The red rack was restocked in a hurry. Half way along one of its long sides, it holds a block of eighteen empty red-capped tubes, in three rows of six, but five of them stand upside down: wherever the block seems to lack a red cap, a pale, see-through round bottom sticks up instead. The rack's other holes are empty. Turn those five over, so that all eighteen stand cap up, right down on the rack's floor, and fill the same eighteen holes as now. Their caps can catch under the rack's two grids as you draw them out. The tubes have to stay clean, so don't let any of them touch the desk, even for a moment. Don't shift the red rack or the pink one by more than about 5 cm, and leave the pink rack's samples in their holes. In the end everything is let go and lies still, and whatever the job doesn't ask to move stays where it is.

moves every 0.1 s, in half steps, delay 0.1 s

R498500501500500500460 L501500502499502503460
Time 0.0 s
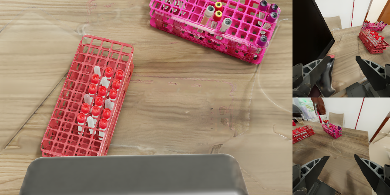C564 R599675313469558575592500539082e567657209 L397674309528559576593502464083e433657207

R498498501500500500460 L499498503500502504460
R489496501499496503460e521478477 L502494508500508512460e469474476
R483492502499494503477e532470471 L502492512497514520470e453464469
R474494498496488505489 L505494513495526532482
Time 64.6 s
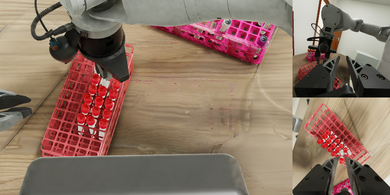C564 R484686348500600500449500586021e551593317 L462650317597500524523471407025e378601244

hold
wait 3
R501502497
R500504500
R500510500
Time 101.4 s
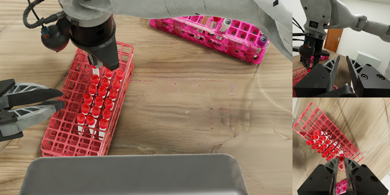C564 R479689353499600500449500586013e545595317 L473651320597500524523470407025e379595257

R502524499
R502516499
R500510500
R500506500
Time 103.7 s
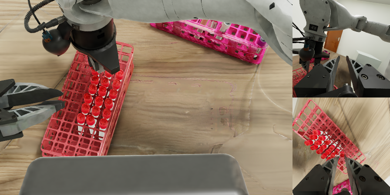C564 R480688353500600500449500586021e546594317 L473651320597500524523470407025e379595257

R509432488
R516432480
R521442472
R522452470
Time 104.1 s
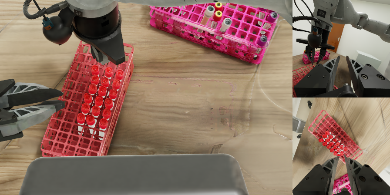C564 R483677350500600500450500586021e551588316 L473651320597500524523470407025e379595257

R520470471
R516480475
R509490484
R504492491
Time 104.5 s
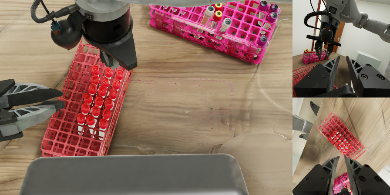C564 R487672344500600500449500586021e557584315 L473651320597500524523470407025e379595257

R501496497
R498496501
R498496501
R498496501
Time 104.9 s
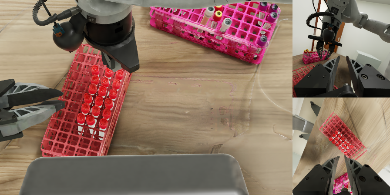C564 R487672344500600500449500586021e558584315 L473651320597500524523470407025e379595257

R498496501
R498496501
hold
hold
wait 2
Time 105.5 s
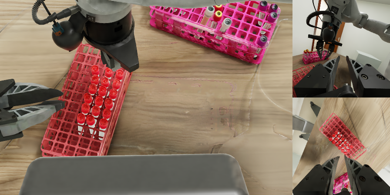C564 R487672344500600500449500586021e558583315 L473651320597500524523470407025e379595257

hold
hold
hold
hold
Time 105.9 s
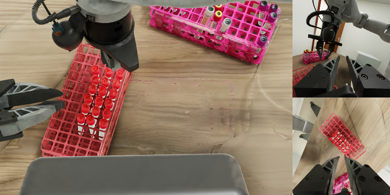C564 R487671344500600500449500586021e558583315 L473651320597500524523470407025e379595257

hold
hold
hold
hold
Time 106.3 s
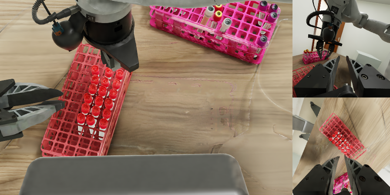C564 R487671344500600500449500586021e558583315 L473651320597500524523470407025e379595257

done
